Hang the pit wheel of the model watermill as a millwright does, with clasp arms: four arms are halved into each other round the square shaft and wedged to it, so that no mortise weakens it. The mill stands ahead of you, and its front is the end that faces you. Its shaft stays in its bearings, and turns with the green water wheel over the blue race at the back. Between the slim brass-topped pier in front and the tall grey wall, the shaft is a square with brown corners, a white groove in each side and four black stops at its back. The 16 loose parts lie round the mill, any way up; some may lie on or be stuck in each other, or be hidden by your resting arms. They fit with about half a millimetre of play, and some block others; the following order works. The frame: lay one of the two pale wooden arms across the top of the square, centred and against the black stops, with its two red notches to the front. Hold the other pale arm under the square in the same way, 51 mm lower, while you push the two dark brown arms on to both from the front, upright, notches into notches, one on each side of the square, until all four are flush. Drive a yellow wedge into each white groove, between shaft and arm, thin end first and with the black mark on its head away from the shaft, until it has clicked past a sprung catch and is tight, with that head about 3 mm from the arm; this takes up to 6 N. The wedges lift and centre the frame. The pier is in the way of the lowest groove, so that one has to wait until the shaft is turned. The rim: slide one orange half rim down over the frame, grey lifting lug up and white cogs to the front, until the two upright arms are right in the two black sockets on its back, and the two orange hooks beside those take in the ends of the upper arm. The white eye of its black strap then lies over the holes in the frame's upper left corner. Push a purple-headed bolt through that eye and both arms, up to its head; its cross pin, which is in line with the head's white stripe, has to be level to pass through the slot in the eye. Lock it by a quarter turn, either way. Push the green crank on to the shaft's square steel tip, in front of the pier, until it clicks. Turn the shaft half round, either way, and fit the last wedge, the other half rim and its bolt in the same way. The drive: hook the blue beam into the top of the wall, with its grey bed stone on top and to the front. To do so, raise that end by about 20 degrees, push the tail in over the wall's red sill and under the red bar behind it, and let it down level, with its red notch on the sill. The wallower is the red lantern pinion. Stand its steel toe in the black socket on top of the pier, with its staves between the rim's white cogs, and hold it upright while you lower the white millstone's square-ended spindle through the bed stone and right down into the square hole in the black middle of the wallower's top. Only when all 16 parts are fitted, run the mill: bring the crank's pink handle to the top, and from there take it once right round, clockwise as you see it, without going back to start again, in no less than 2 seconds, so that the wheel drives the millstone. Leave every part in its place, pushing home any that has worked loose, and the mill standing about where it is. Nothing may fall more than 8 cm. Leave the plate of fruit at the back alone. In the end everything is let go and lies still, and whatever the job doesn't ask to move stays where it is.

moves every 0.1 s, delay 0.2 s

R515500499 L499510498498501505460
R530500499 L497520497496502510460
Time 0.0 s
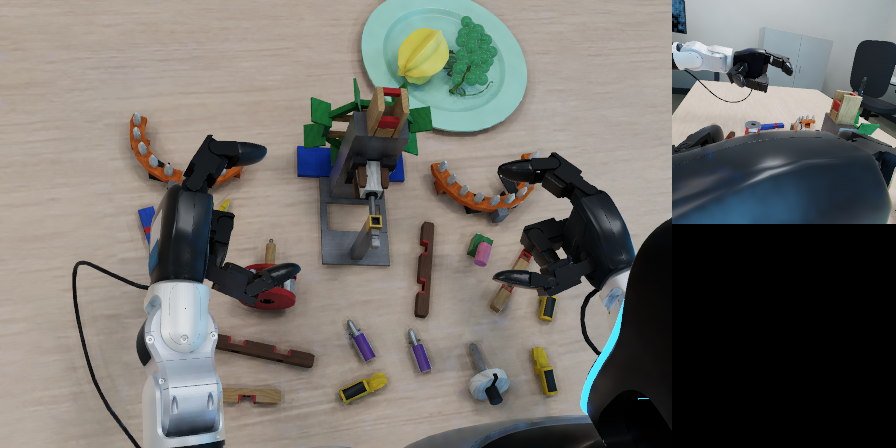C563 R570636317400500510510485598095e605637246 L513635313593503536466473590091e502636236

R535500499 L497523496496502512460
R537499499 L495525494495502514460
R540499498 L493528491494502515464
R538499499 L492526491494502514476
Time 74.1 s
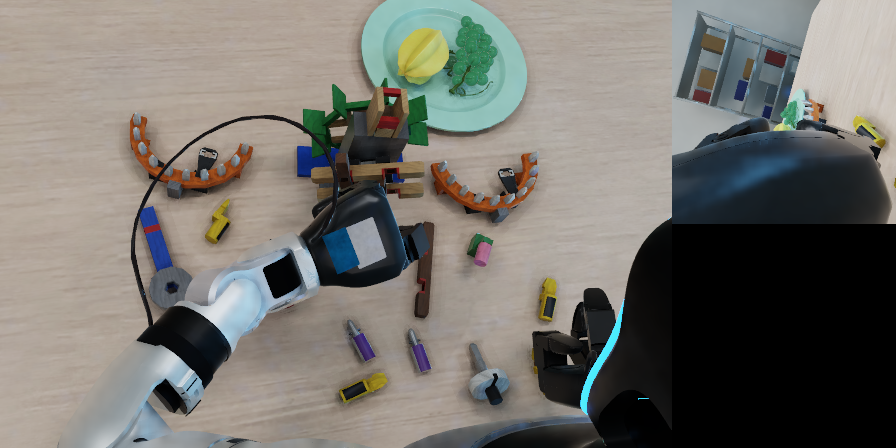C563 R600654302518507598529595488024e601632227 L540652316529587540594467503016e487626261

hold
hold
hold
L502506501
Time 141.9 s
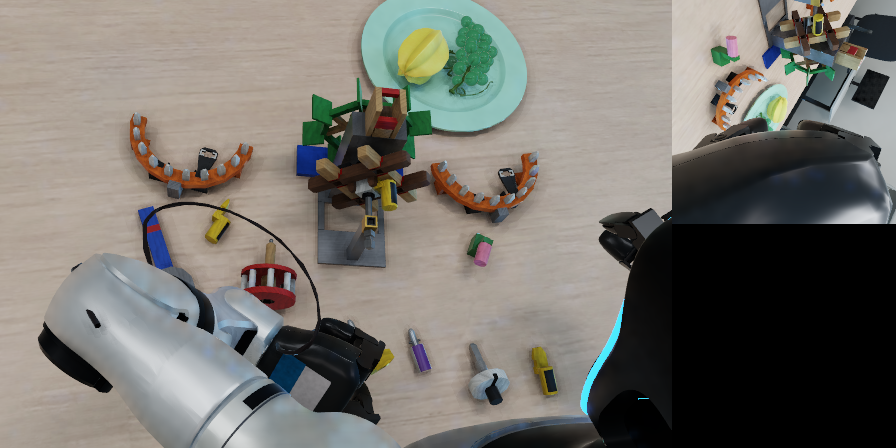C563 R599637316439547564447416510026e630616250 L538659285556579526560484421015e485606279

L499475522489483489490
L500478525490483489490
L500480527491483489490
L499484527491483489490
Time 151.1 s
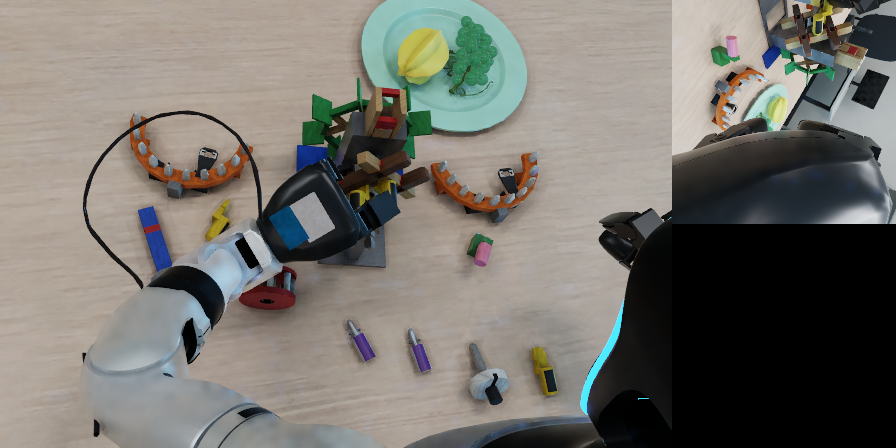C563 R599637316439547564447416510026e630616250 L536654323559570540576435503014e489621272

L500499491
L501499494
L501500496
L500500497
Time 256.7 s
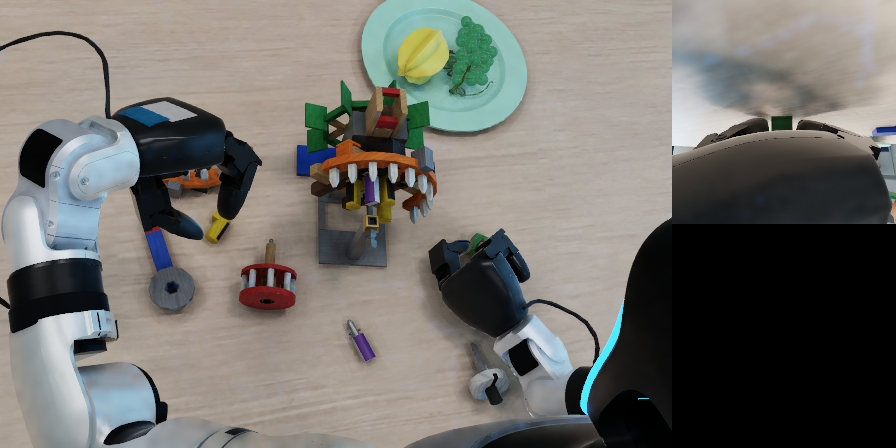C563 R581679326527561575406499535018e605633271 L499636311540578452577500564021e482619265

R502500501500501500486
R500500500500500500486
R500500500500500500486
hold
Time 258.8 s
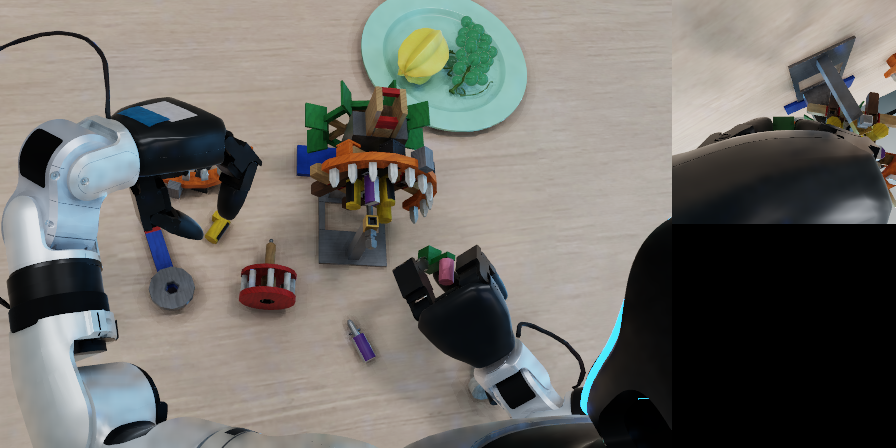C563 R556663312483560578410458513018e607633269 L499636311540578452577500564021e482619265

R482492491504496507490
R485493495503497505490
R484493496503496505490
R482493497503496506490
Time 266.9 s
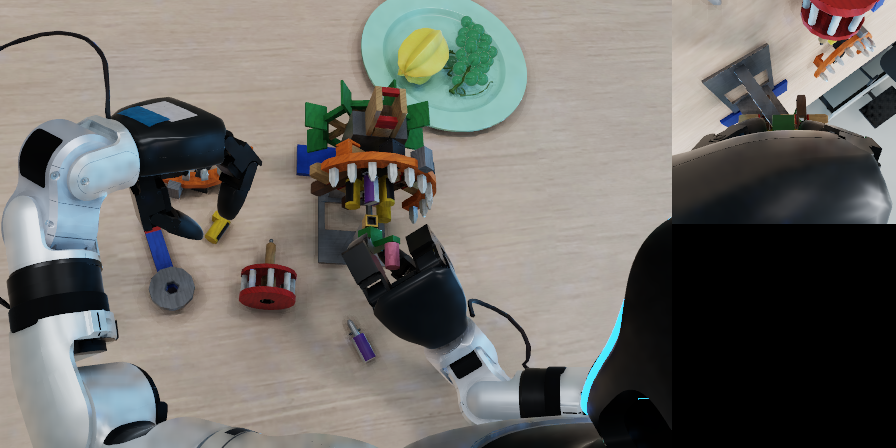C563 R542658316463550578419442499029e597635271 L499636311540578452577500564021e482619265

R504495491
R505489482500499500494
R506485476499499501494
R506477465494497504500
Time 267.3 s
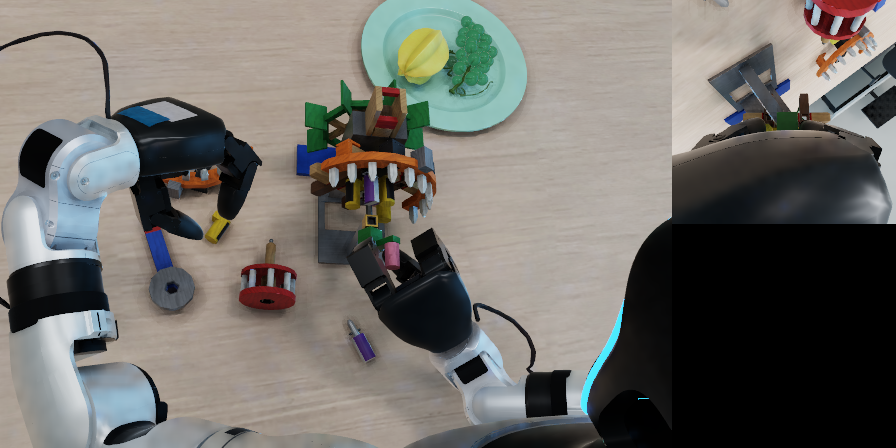C563 R544657314464552578418443500029e600635271 L499636311540578452577500564021e482619265

R505472456489495506500
R506466458488492505500
R508465464488491503500
R504479485493492499500
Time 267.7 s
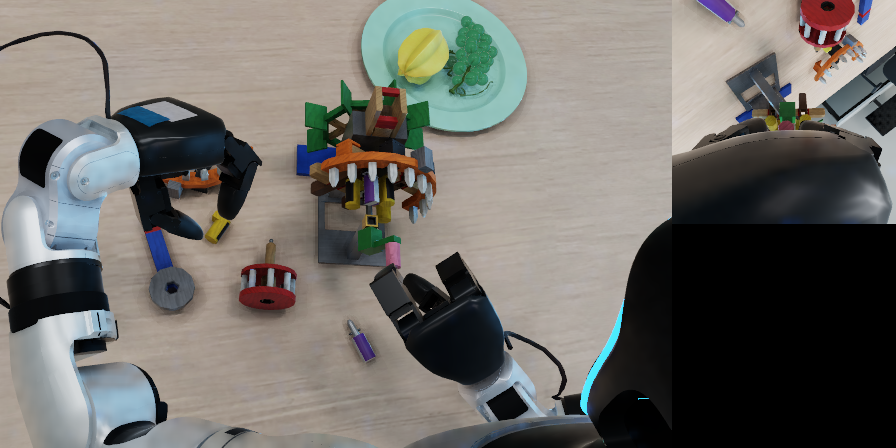C563 R548650302460559570419441504028e609631271 L499636311540578452577500564021e482619265

R498493500498494498500
R496503509500497496500
R499507511499499495500
R500506510500499496500
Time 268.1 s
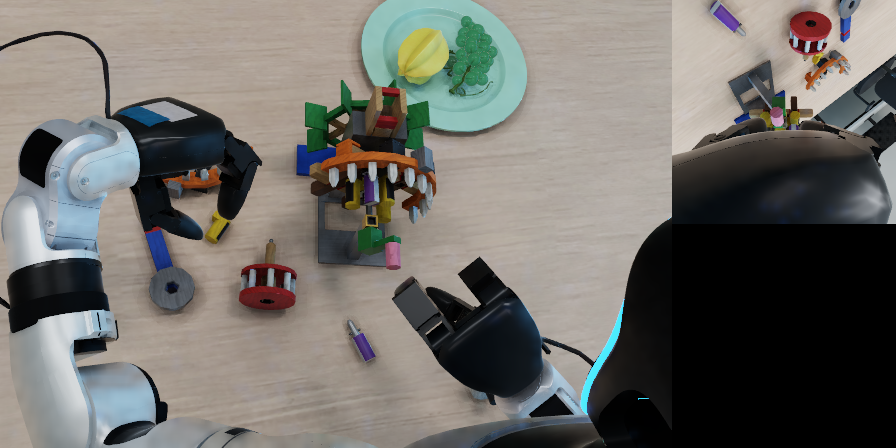C563 R549645300457563564418443501028e614627273 L499636311540578452577500564021e482619265

R501505510500499497500
R501504509500499497500
R501504509501500497500
R500503509501500497500
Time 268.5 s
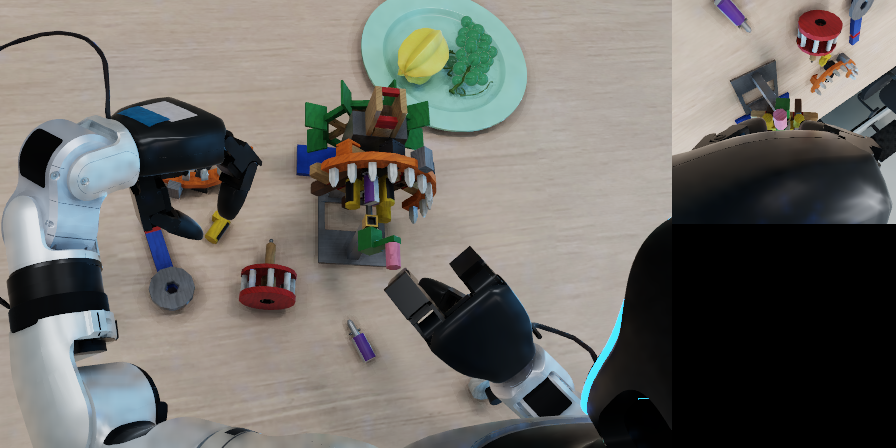C563 R548647303459566563416446500028e614626275 L499636311540578452577500564021e482619265

R500502507
R499500504
R500500502
R500499502
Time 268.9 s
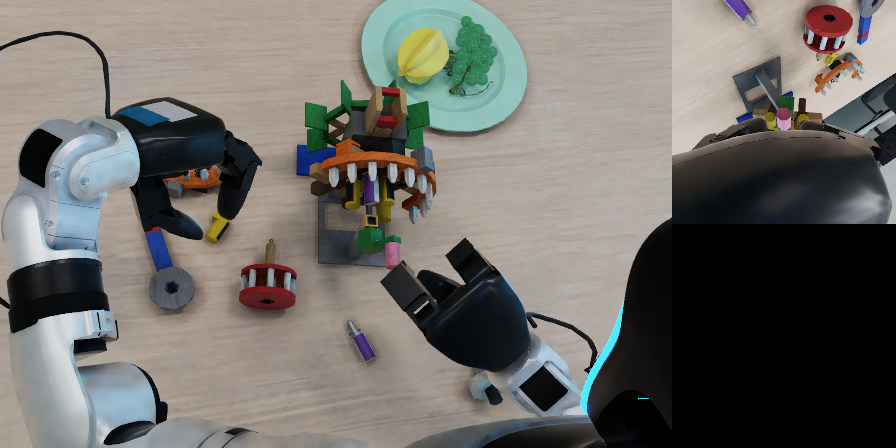C563 R549648305461566564414449500028e614625276 L499636311540578452577500564021e482619265

R500498501
R500498501
hold
hold
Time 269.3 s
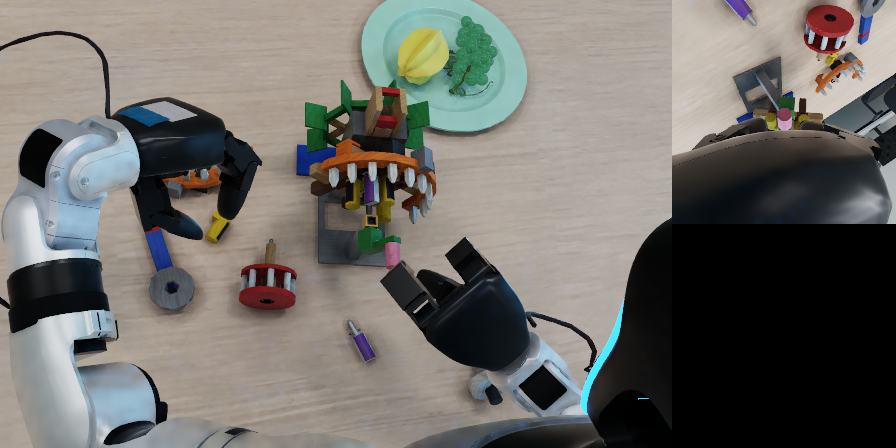C563 R549648305461566564414449500028e614625276 L499636311540578452577500564021e482619265

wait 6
R498503504
R496506507
R496510509
R497510508
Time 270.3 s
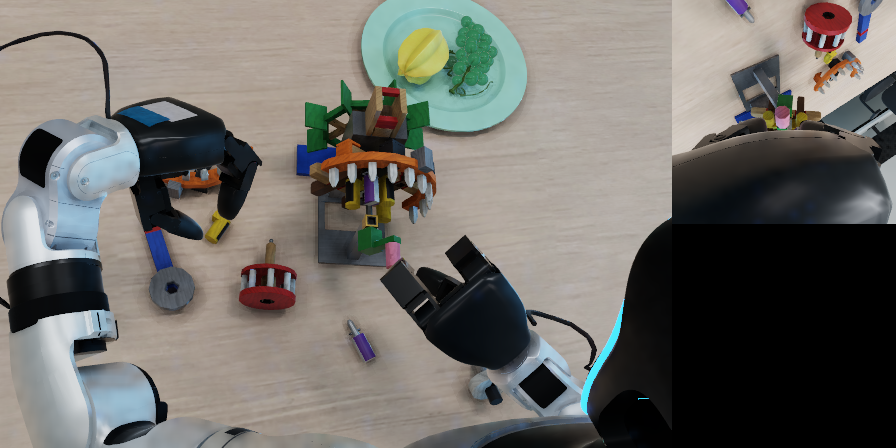C563 R548648306460565564414448499028e613625277 L499636311540578452577500564021e482619265

R497509507
R497508507
R498507506
R499506506
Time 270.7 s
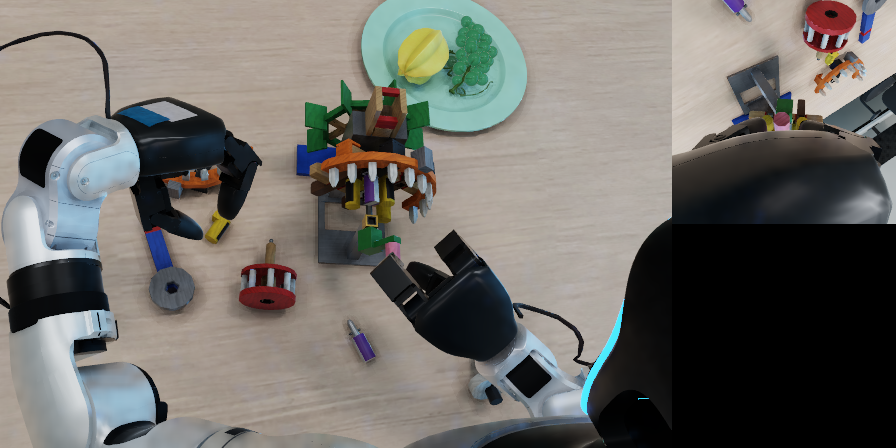C563 R546651308460566564414449499028e611627277 L499636311540578452577500564021e482619265

R498506505
R498505504
R499504503
R500502502
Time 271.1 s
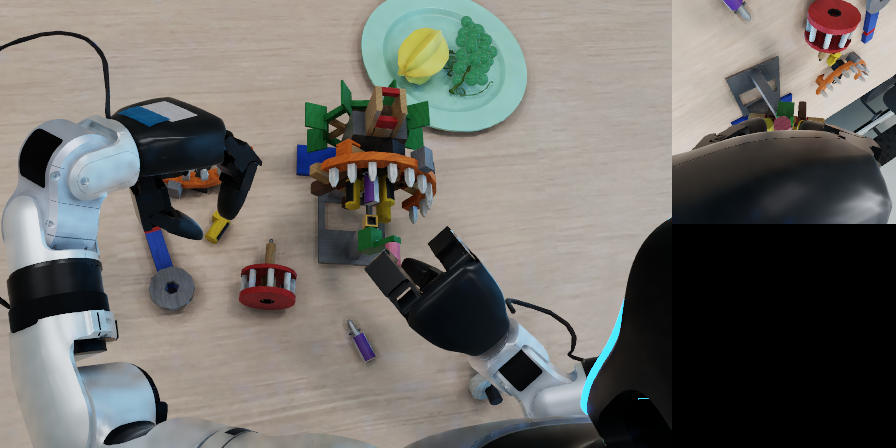C563 R545652310460566564414449499028e610627277 L499636311540578452577500564021e482619265

R500501502
R500501501499500500473
R500502501499500500473
R500501501500500500483
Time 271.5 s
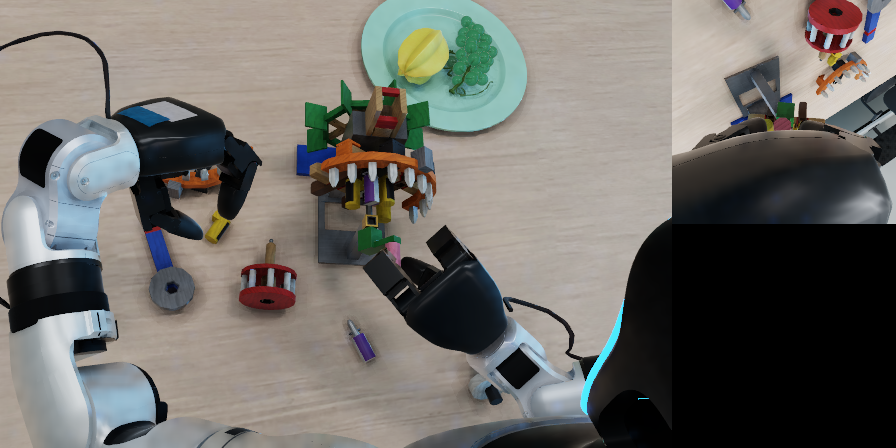C563 R545652310460566564414449499016e610627277 L499636311540578452577500564021e482619265

R500501501500500499490
R500501500500500499490
R500501500500500499490
hold
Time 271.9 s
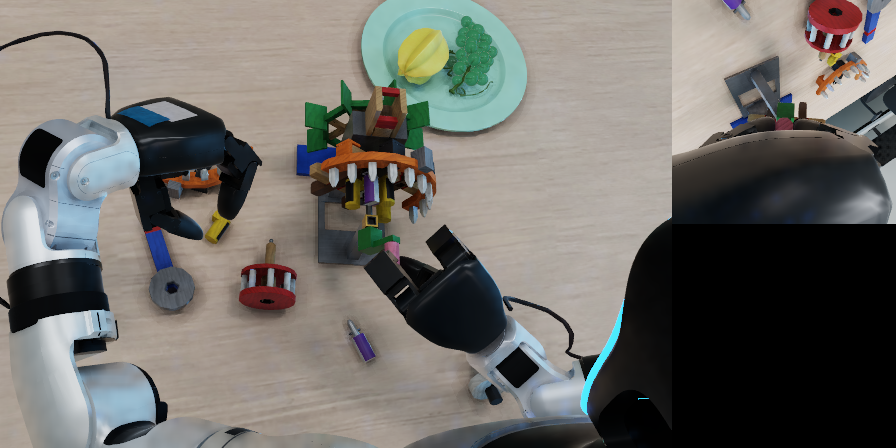C563 R545652310460566564414449499013e610627277 L499636311540578452577500564021e482619265

hold
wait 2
R504504501499501500490
R507508502499501499490
R510513502
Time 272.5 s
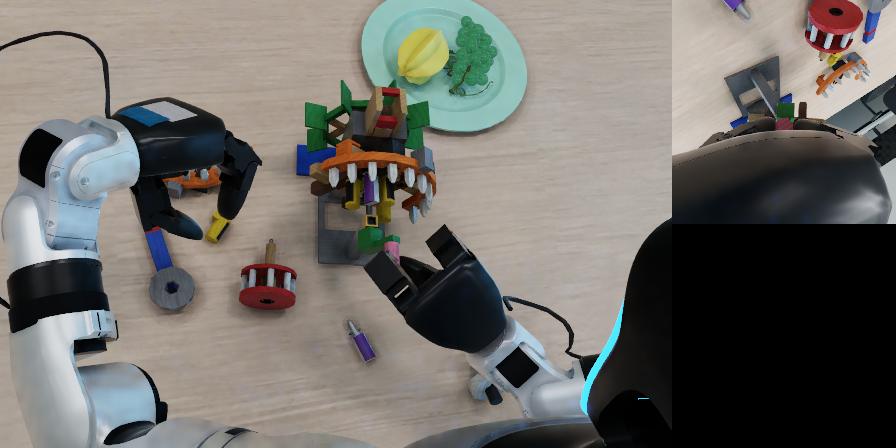C563 R545652310460565564414449499013e610627277 L499636311540578452577500564021e482619265

R512516501497501499490
R511520501497502498490
R509522501496502498490
R503519501
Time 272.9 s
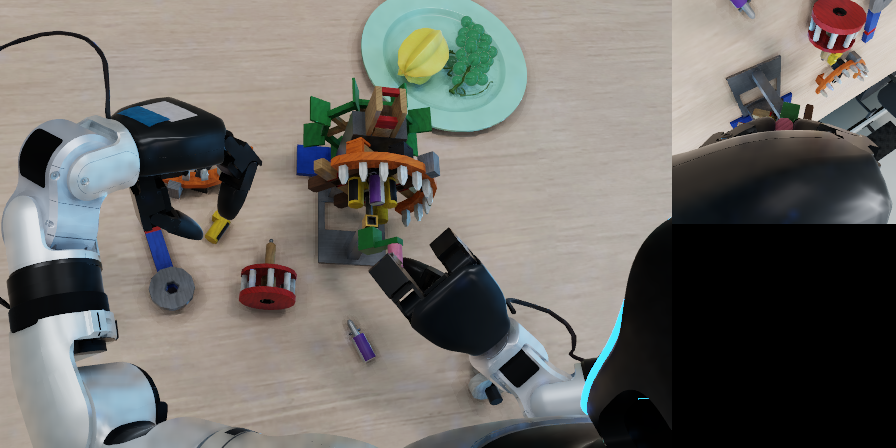C563 R548656310460565565414449498013e610628276 L499636311540578452577500564021e482619265

R498513500
R496513500
R494513500500500501490
R492510500
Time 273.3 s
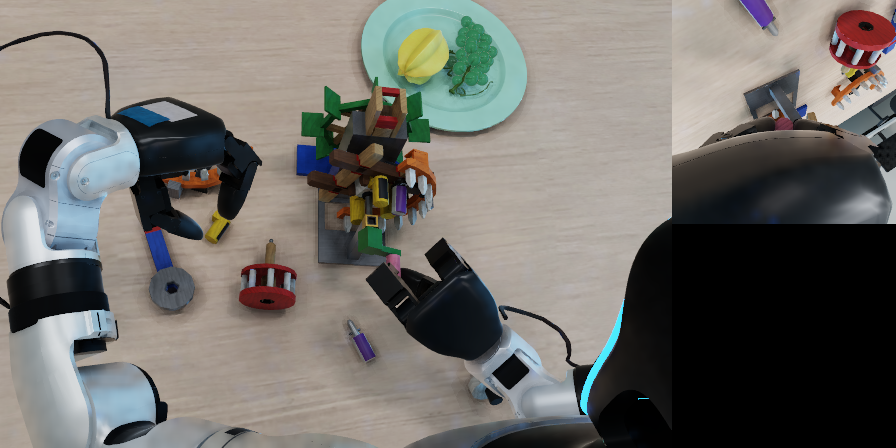C563 R548662310462567563413450500013e608630274 L499636311540578452577500564021e482619265

R492508500
R492505500501500501490
R496503500
R496502500
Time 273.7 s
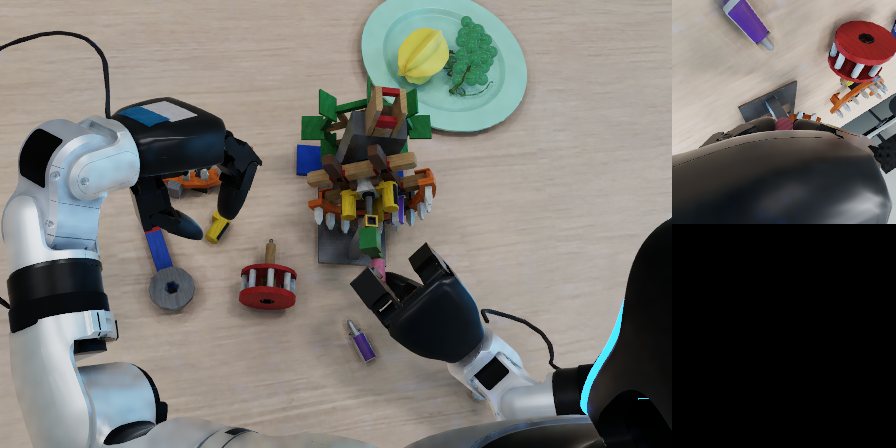C563 R544665310461567563413450499013e604633273 L499636311540578452577500564021e482619265

R495501499
R494501500
R494501499
R496500499
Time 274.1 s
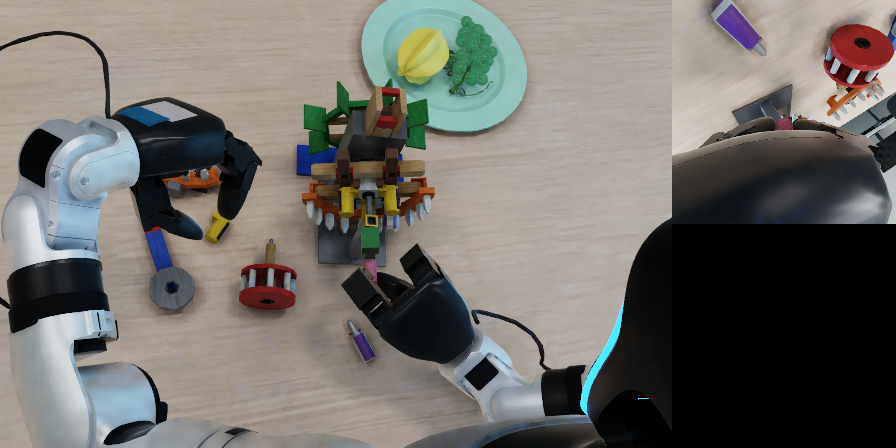C563 R542666310461566564414450499013e602633273 L499636311540578452577500564021e482619265

R498500499
hold
hold
hold
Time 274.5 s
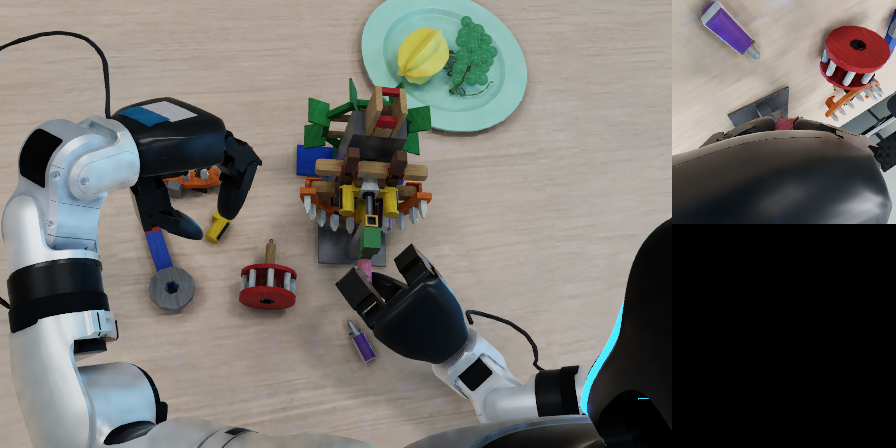C563 R541666310461566564414449499013e601634273 L499636311540578452577500564021e482619265

hold
R500500499500499501517
R500500499500499501517
R500500499500500501513
R500500500500500501509
R500500500500500501507
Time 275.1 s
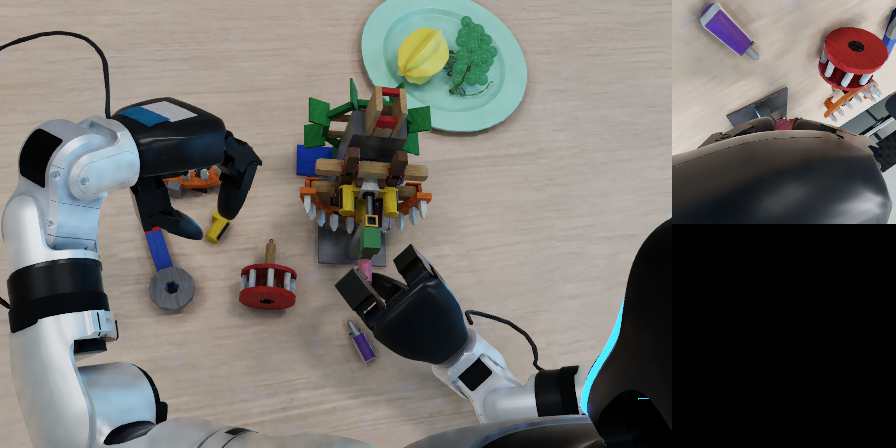C563 R541666310460566564414449498018e600634273 L499636311540578452577500564021e482619265

R501500500500500500506
R500501500499500500505
R500500500500500500505
R503494494500500500505 L500500500501496493500
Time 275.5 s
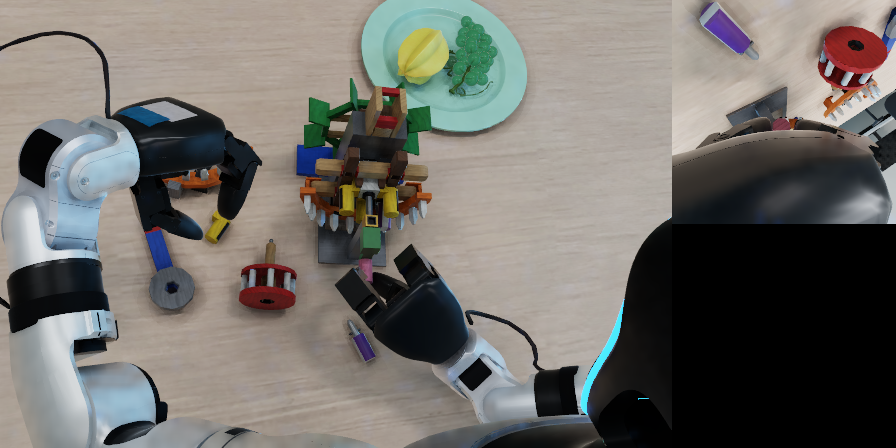C563 R541666310460566563414449499020e601633273 L499636311540578452577500564021e482619264

R507488488500500500505 L500500500503492486500
R512481481500500501505 L500500500504488481500
R515479479 L500501501503487481500
R524482483500500504500 L499500502502488483500
R531486487500501507500 L499500502501489485500
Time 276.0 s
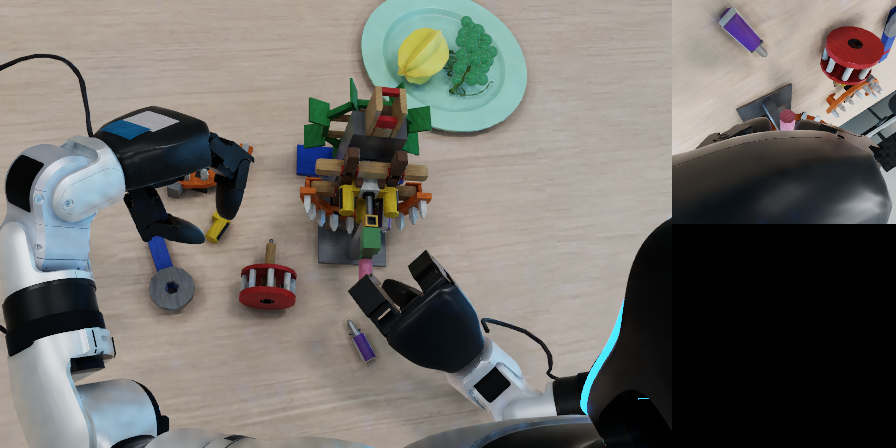C563 R546662306461567563414449501020e607632272 L499637311558571461567485572021e483621261

R534489491499502507500 L499501502501490487500
R535491495500503506500 L500502501500490487500
R536492497500502505500 L499503501500489487500
R536495497500502504500 L499503501500489488500
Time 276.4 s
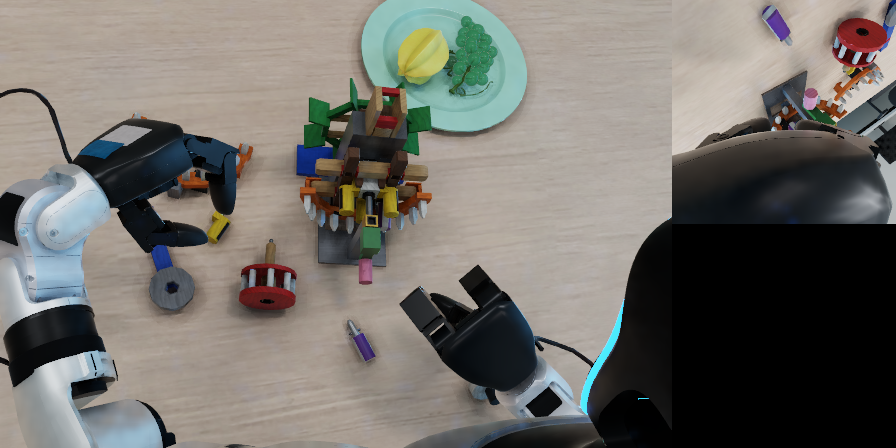C563 R559658303459565564417444503021e617627268 L498638311573561470554473580021e484624258

R537495497 L500503502500489488500
R538495497501501501500 L500503502499489489500
R538496498 L500503502499490489500
R537496498501500499500 L500503501499489489500
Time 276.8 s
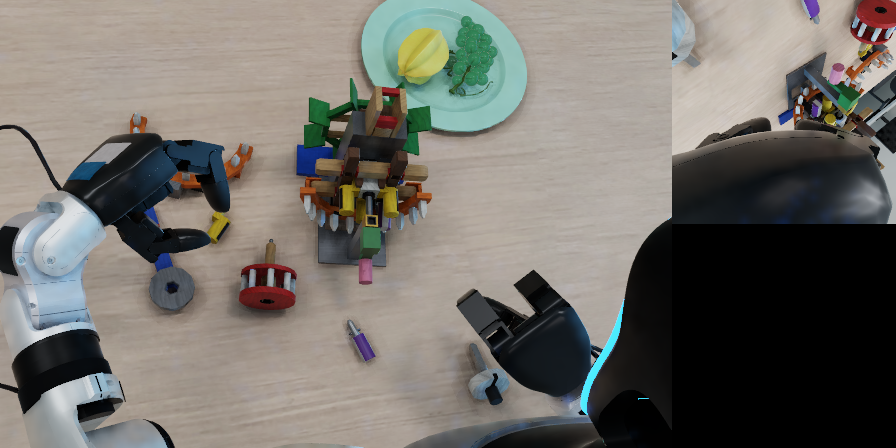C563 R573657302459564565419442505021e625621264 L498639312585550481539467586021e486627255

R539497498501499497500 L500504501499489489500
R540498498501498496500 L500504501498489490500
R541498497500497495500 L500504502498489491500
R542497497499497495500e510480488 L501505502497488491500
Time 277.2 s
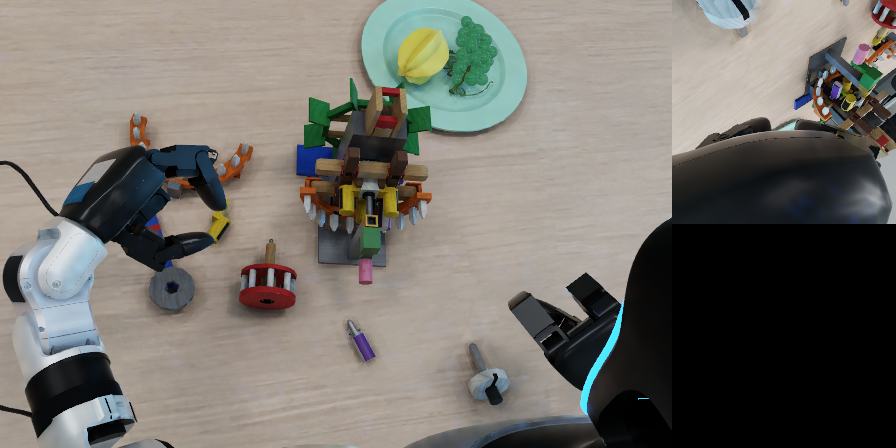C563 R587655302459563566417444501021e630613261 L498641312593537494520464591021e489630251

R541497497498497494500e509485477 L501505502497488491500
R526497500499497496500 L501507502495486490500
R512494506503497497500 L500509503494484489500
R504495506503498498500 L500511503493482490500
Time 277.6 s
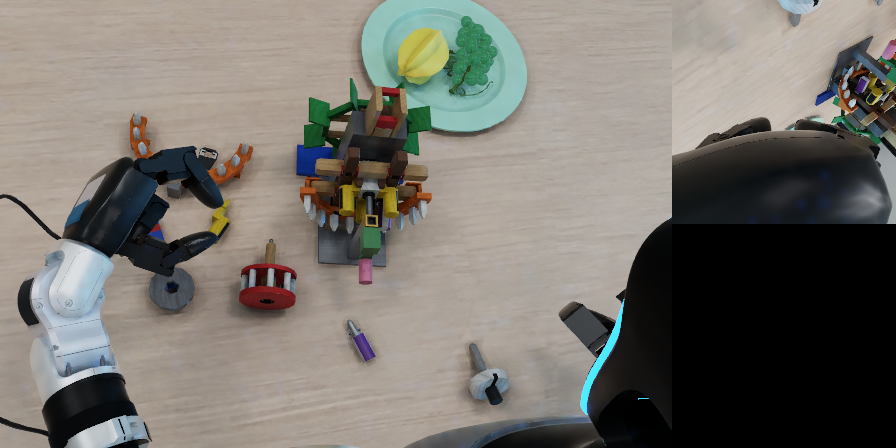C563 R599655300460567562415448502021e633609257 L498643313596527506503465594021e492632248

R504499501 L500511504492482491500
R503500500 L501511503491482492500
R504500500e500501493 L501512504490482493500
R503500500e500502492 L501512503489481494500
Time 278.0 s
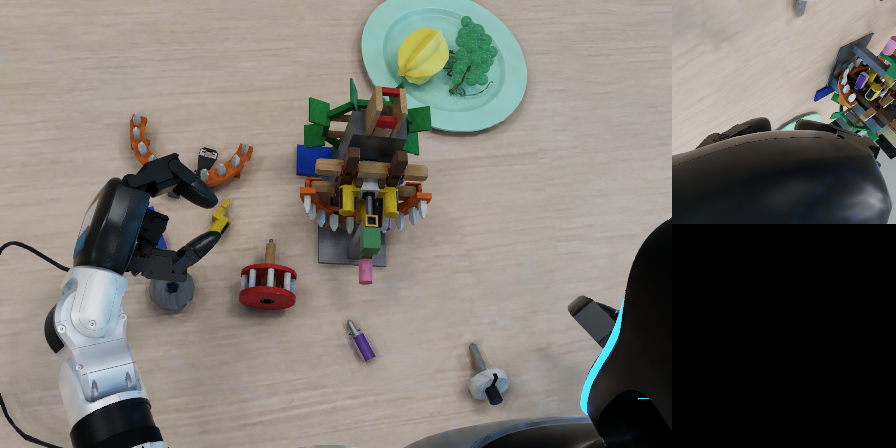C563 R599654302459566564415448499021e633609256 L498646315595515527478474594021e496635244

R502500501 L501513503488481495500
R500499502 L502514503487482497500
L503515504486483498500
R500502498 L503516503485483499500
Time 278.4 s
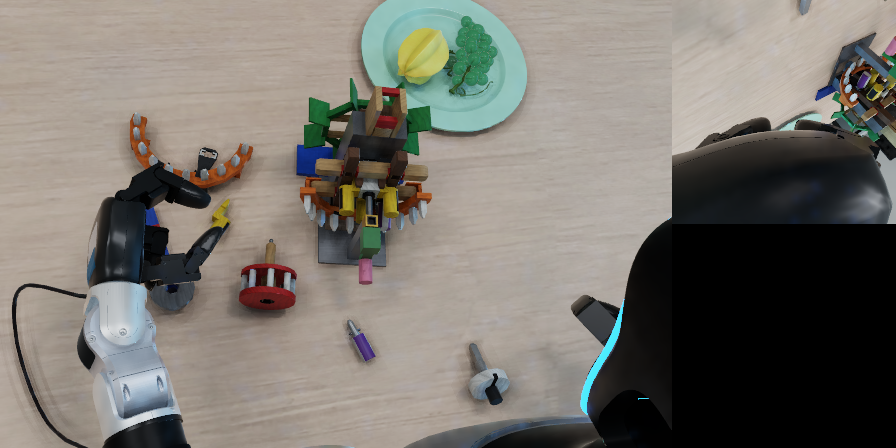C563 R599654302460566564414449498021e633609254 L497649316587511547454488588021e501637242

R500501499 L503516503484484500500
L503514504484485502500
Re499503493 L504514504483485504500
Re499503492 L504515503482486505500
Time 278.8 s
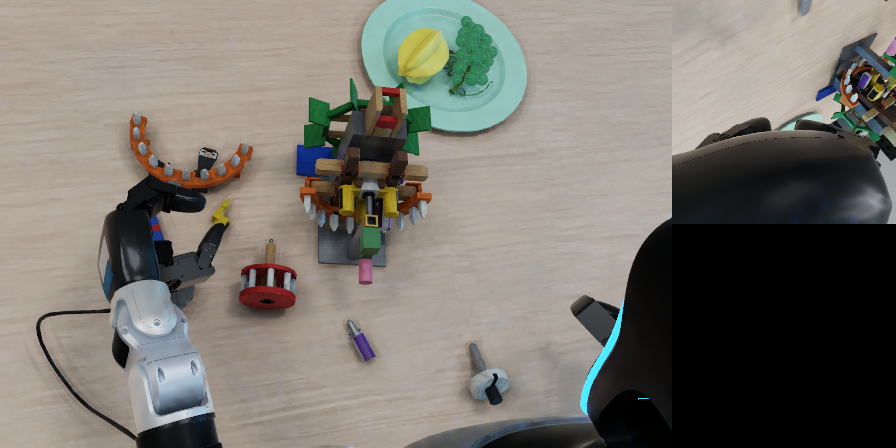C563 R600654302460566564414449499021e633609254 L497654318576519562436504577021e505639243

L503516502481486506500
R501499502 L503516502481488508500
L503516501481489509500
L503512499487494507500
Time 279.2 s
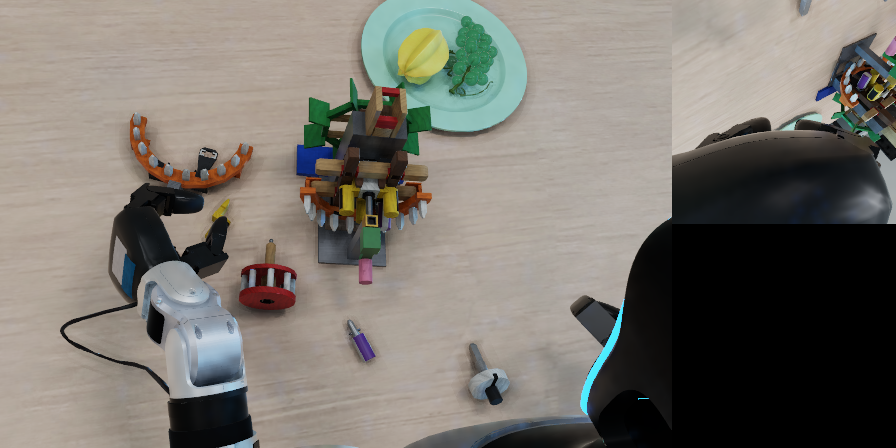C563 R599654302460566564414449499021e633610253 L498658320563536569423516562021e508639249

L503512498487495507500
L503511499487496508500
Re499503493 L504510501487496509500
Re499503492 L503512500487496510500
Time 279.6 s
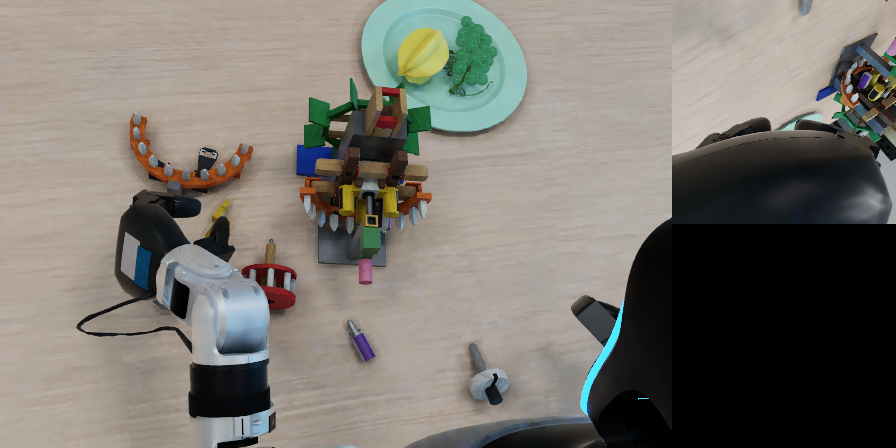C563 R600654302460566564414449499021e633610252 L497661321554551567417519553021e509639255

L503512500486496510500
R500498502 L503511500486497510500
L503508498491499508500
L503505497495501505500
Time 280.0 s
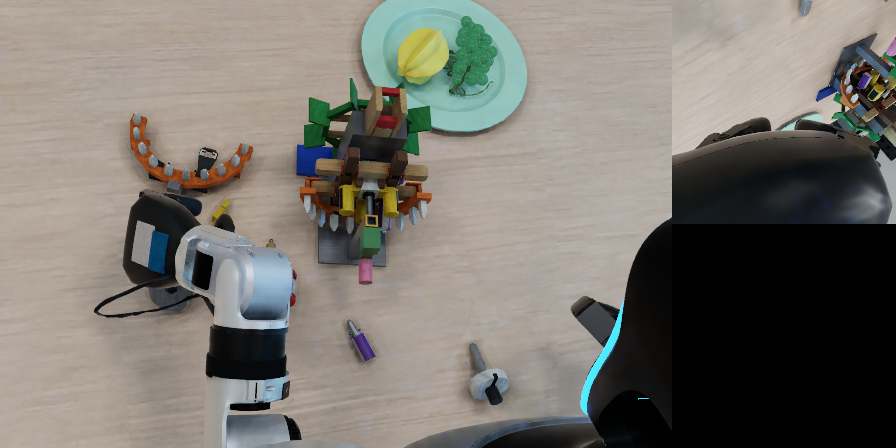C563 R600654302460566564414449499021e633611251 L498664322545566560412519545021e510638261

L503502498498501503500
L503502499
L503501500
L503500500
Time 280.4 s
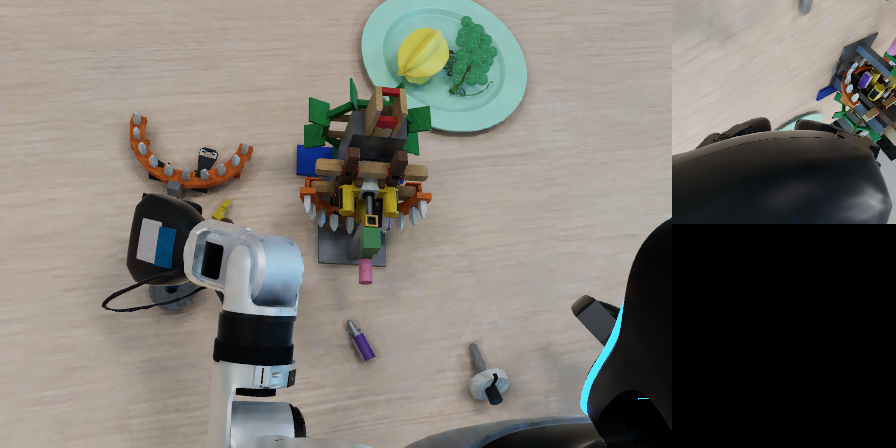C563 R600654302460566564414449499021e633611251 L498665322543569558412519544021e511638263

L502499500
L502500500
hold
hold
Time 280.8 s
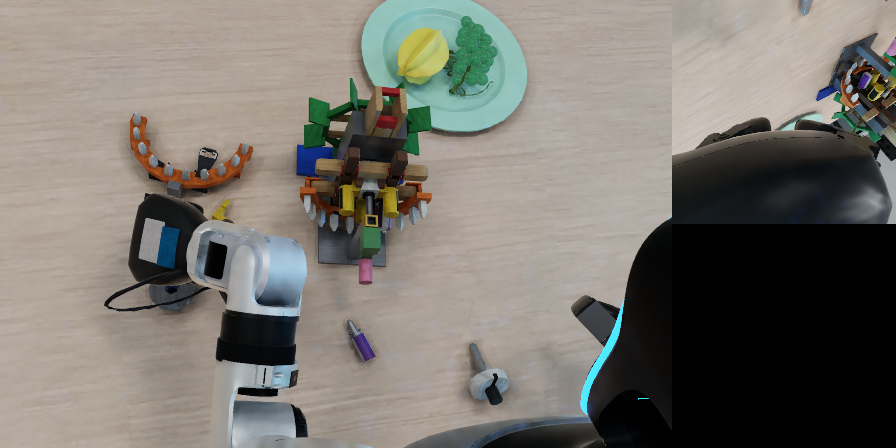C563 R600654302460566564414449499021e633611250 L498665322543570557412517544021e511638263

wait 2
L500503502495500504500
L501506503490499509500
L500510502485499513500
L499513500484499515500
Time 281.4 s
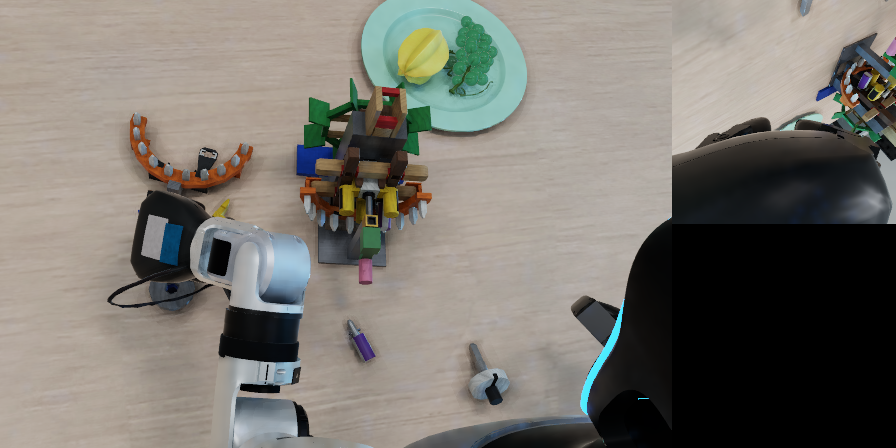C563 R600654302460566564414449499021e633611250 L499665323540573555412516544021e512637265

L499513499484501515500
L499512499485502516500
L499511499486503516500
L499511499486504517500
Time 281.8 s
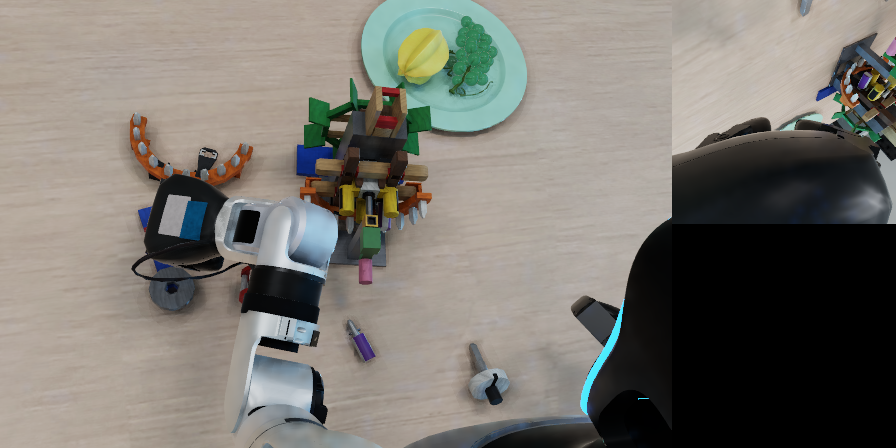C563 R600654302460566564414449499021e633611250 L499668324525589538410507544021e514633273

L499512500489504513500
L500513501492504510500
L500514502496502505500
L501514503498501503500
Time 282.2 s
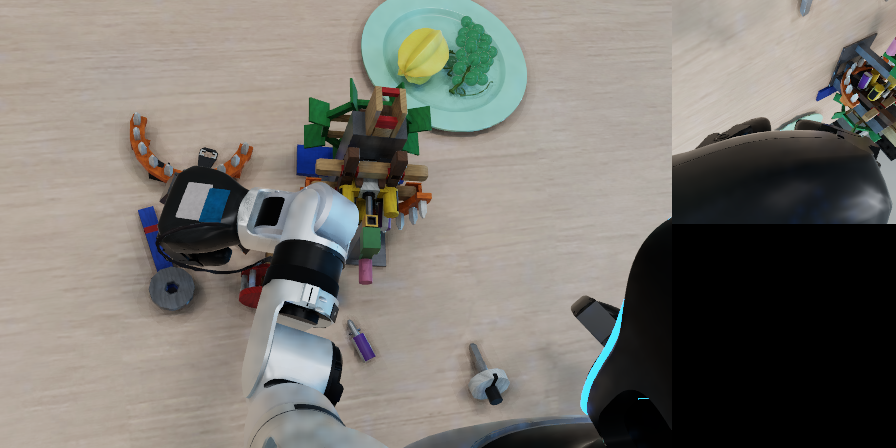C563 R600654302460566564414449499021e633611250 L500672325515595526412500547021e517631277

L500513503
L500511502
L501510502
L502509502
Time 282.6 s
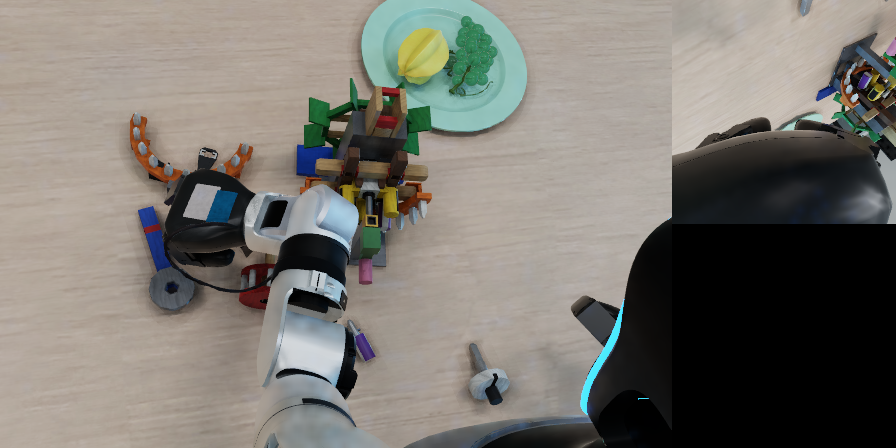C563 R600654302460566564414449499021e633611250 L500676326512596525412498548021e519629279

L503508502
L502508501
L502506501
L502504501
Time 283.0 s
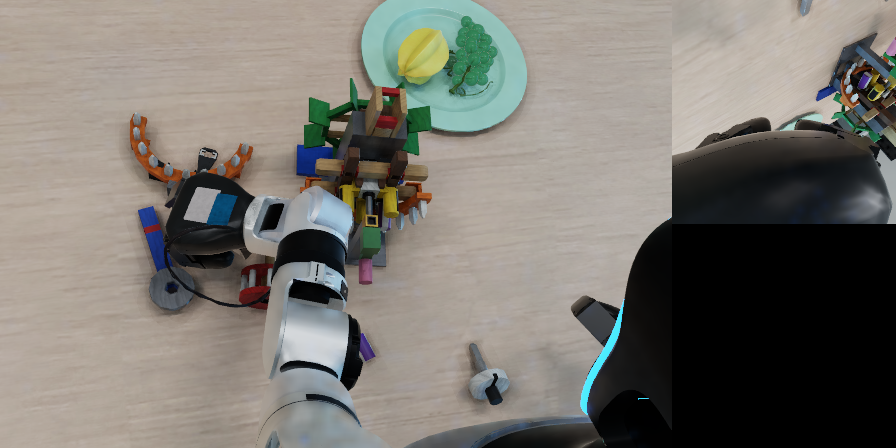C563 R600654302460566564414449499021e633611250 L500679326512596525412498548021e520628281

L502502501
L502500501
L502500500500500499477
L502500500500500499477
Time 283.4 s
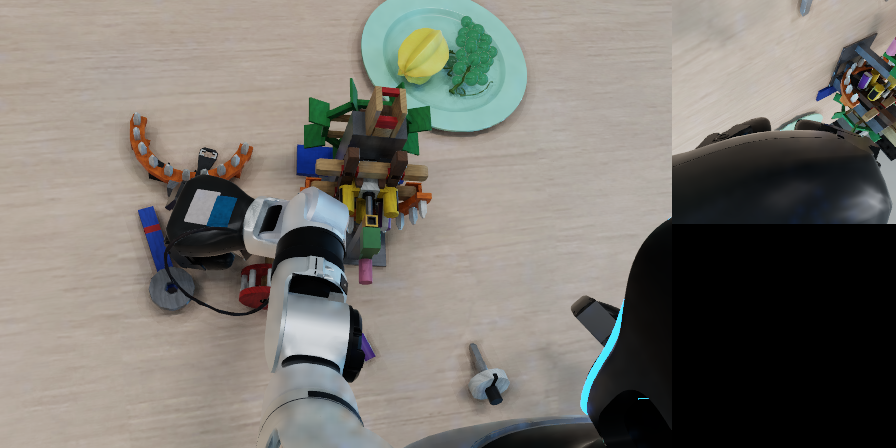C563 R600654302460566564414449499021e633611250 L500680326512596524412499548021e520627281

L502500501500500499487
L501501500499500499489
L500500499499500500489
L500500500500500500489
